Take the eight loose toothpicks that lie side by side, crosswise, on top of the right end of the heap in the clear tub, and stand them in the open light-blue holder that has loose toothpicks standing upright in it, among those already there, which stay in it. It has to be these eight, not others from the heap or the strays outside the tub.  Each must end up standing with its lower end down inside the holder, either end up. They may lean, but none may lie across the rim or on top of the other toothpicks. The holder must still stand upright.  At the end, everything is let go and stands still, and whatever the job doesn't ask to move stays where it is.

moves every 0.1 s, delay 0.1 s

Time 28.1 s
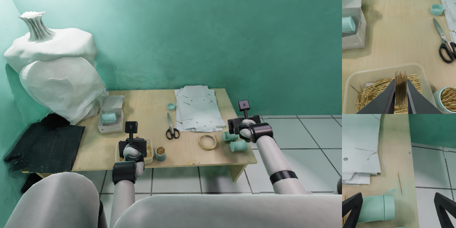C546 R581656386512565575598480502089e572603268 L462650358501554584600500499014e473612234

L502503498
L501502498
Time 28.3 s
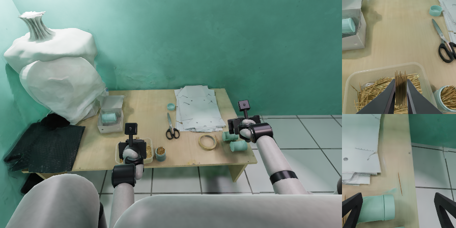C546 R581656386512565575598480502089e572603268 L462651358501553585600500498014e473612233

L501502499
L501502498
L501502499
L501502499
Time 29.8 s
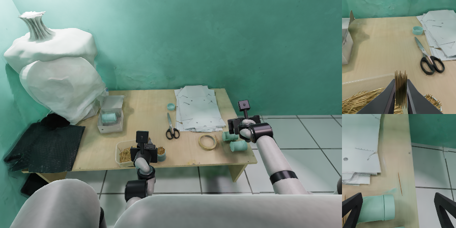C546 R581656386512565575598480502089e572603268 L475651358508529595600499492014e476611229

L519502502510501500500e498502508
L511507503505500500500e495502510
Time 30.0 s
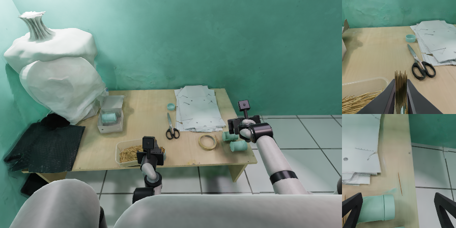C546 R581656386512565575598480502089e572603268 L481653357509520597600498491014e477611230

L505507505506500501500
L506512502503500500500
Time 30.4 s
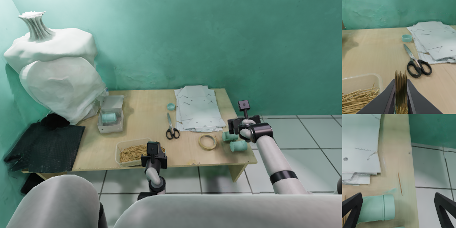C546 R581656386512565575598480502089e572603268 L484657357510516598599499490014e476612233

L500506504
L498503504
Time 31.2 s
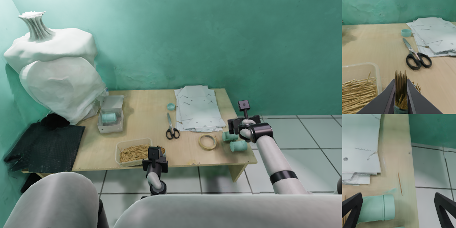C546 R581656386512565575598480502089e572603268 L484663356510516598599499490014e476612236

L499498505
L500497505
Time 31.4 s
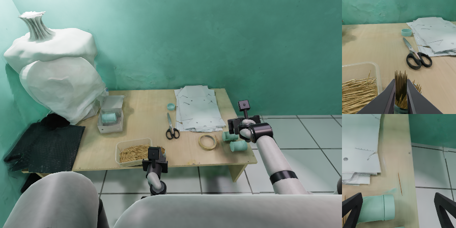C546 R581656386512565575598480502089e572603268 L484664356510516598599499490014e476612236

L500497504
L499497504
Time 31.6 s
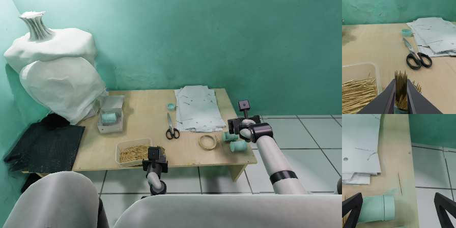C546 R581656386512565575598480502089e572603268 L484664356510516598599498490014e476612236

L499497504
L499498504
L500499502
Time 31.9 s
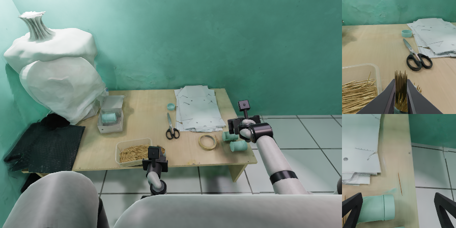C546 R581656386512565575598480502089e572603268 L484663357510515598600499490014e476612236

hold
hold
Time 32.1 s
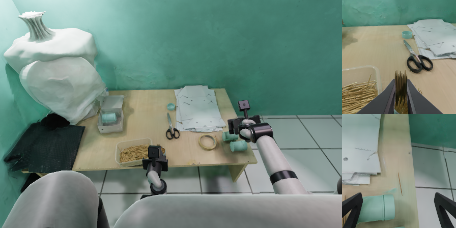C546 R581656386512565575598480502089e572603268 L484663357510515598600499490014e476612237

hold
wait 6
L500501500500500500514
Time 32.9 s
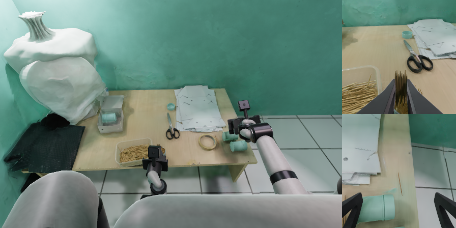C546 R581656386512565575598480502089e572603268 L484663357510515598600499491014e476612237

L500501500500500500514
L500501500500500500509
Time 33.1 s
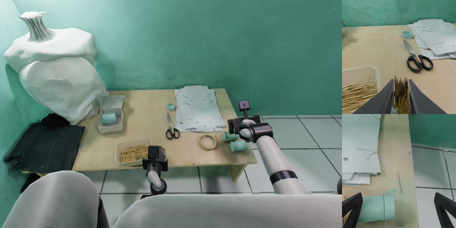C546 R581656386512565575598480502089e572603268 L484663357509515598600499491023e476612237

hold
hold
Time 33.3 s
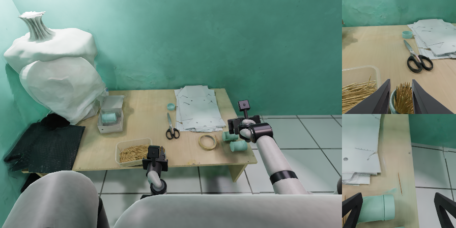C546 R581656386512565575598480502089e572603268 L484663357509515598600499491027e476612237

hold
L500491500
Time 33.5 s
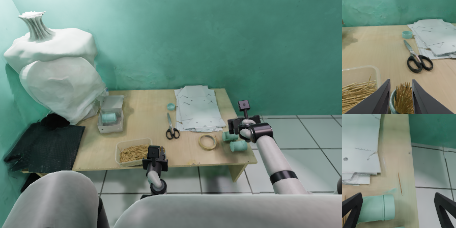C546 R581656386512565575598480502089e572603268 L484663357509515598600499491027e476612237

L500481500
L499477495497500501540
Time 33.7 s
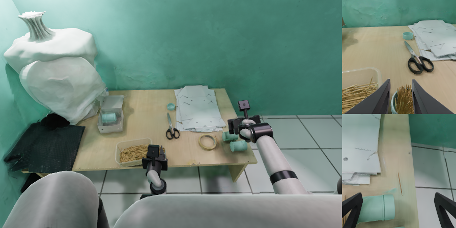C546 R581656386512565575598480502089e572603268 L483660358509514599600499491027e476612235

L501484487492501501540
L500489480487501501540
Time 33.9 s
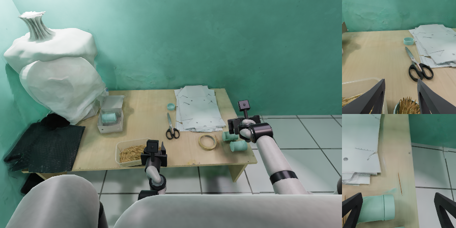C546 R581656386512565575598480502089e572603268 L483654357508516598600499492051e476612232

L501491478483501501529
L501489477483501501518
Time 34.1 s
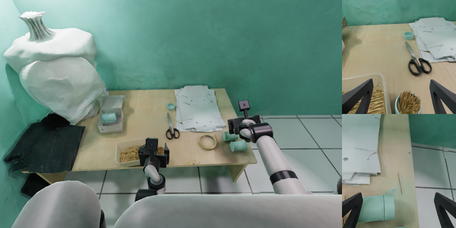C546 R581656386512565575598480502089e572603268 L483652354508526596600499491078e475611226

L500488477483501502506e484496483
L500489476483501502500e482496488
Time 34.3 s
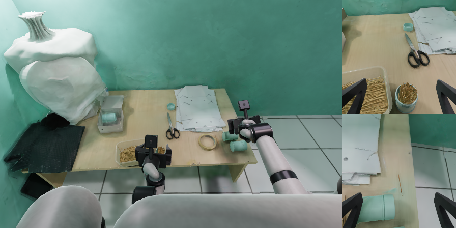C546 R581656386512565575598480502089e572603268 L482649350508537592600500492089e474610222

L501488478483501501500
L502494486490501500500
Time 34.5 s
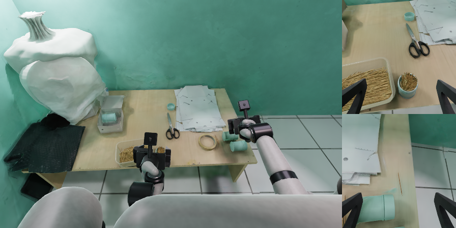C546 R581656386512565575598480502089e572603268 L481646346507548587600501492089e471609220

L503499494497501499500
L503505496
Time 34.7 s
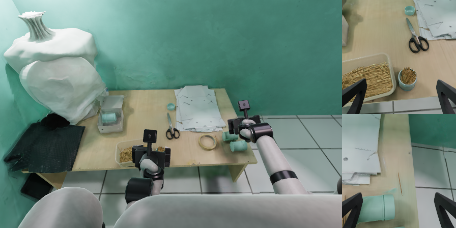C546 R581656386512565575598480502089e572603268 L481644344507552585600501492089e470609220

L503504497
L503504497
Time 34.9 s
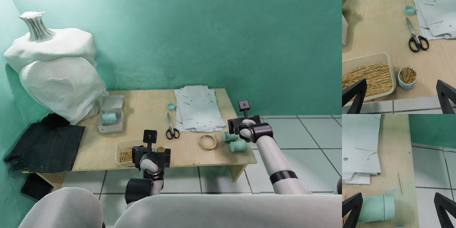C546 R581656386512565575598480502089e572603268 L481644344507553585600501492089e470609220

L503504497
L502504498
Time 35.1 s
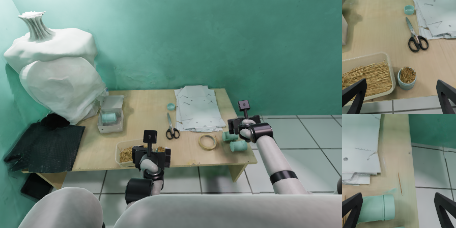C546 R581656386512565575598480502089e572603268 L482644344507553585600500491089e470609220

L502503499
L501502499
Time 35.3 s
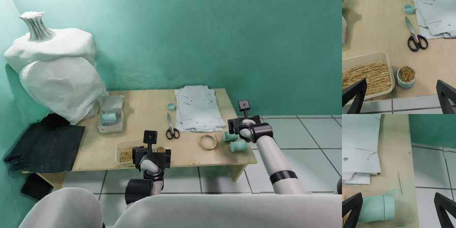C546 R581656386512565575598480502089e572603268 L482644344508553584600500491089e470609219

L501502499
L501502499
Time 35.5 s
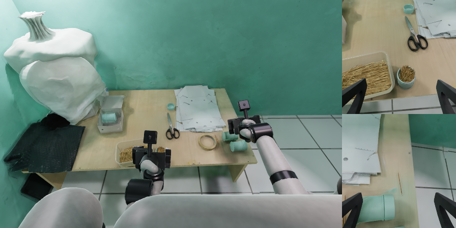C546 R581656386512565575598480502089e572603268 L482644344508553584600500491089e470608219

hold
hold
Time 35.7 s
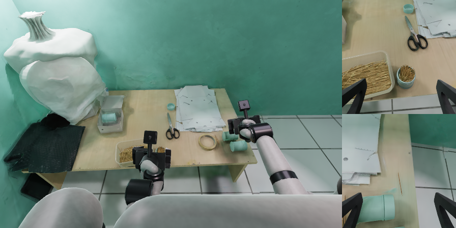C546 R581656386512565575598480502089e572603268 L482644344508553584600500491089e470608219

hold
hold
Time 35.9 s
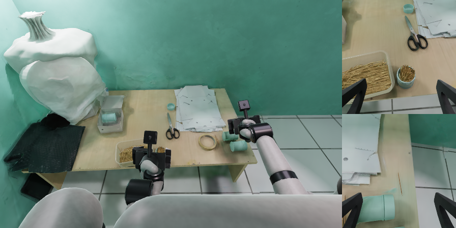C546 R581656386512565575598480502089e572603268 L482644343508553584600500491089e470608219

hold
hold
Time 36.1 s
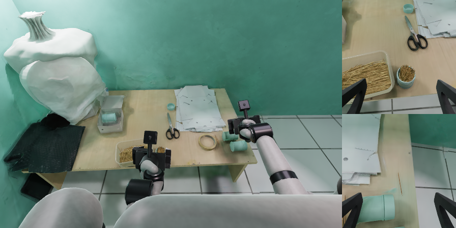C546 R581656386512565575598480502089e572603268 L482644343508553584600500491089e470608219

hold
hold
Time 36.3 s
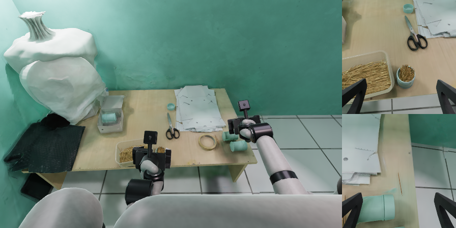C546 R581656386512565575598480502089e572603268 L482644343508553584600500491089e470608219

done
